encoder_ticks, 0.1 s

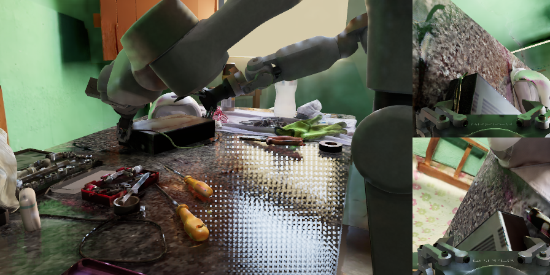R joints -18 52 -40 65 128 -16 4, 711 -135 71, 69 55 -48, -14 -55 -83, 102. L joints 25 -57 25 -63 -120 23 -9, 715 72 72, 64 -60 -49, 12 -55 83, 102. Camera -121 749 304, 61 -75 -25, -77 -63 0
1848,2640,1591,2790,3502,1868,2090,102,2334,1401,2331,1332,683,2308,1949,102

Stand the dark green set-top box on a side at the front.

1849,2644,1595,2811,3509,1873,2102,101,2333,1398,2328,1312,676,2303,1933,102
